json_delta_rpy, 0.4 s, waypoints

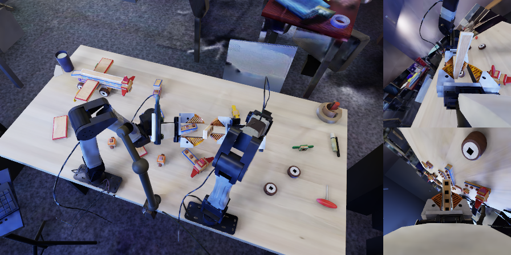R 312 -154 139, 15 86 -48, -74 -23 -64, 31. L 273 -113 171, 31 -95 -1, -74 -23 -63, 56. Camera -246 -248 1037, 51 17 -85, 32 -95 0

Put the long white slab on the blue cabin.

{"right": {"position": {"x": 0.9, "y": -0.2, "z": -0.1}, "rotation": {"roll": -0.1, "pitch": -0.3, "yaw": 0.0}, "grip": 0.00}, "left": {"position": {"x": 3.9, "y": -18.1, "z": -1.8}, "rotation": {"roll": -0.5, "pitch": -0.2, "yaw": -0.1}, "grip": 0.60}}
